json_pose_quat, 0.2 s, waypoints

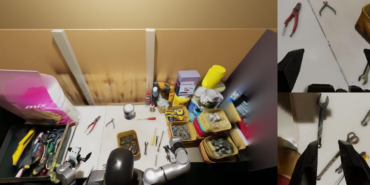R 205 -304 78, -2 1 -100, -15 99 2, 26. L 160 291 187, 76 -27 -59, -31 -95 4, 82. Camera -50 -61 1051, 66 0 -75, 3 -100 2
{"right": {"position": [0.205, -0.304, 0.078], "rotation": [0.010, 0.074, -0.997, -0.008], "gripper": 0.026}, "left": {"position": [0.160, 0.291, 0.187], "rotation": [0.089, 0.882, -0.130, 0.445], "gripper": 0.082}}

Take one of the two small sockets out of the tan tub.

{"right": {"position": [0.205, -0.290, 0.094], "rotation": [0.010, 0.101, -0.995, -0.008], "gripper": 0.027}, "left": {"rotation": [0.088, 0.882, -0.130, 0.445]}}
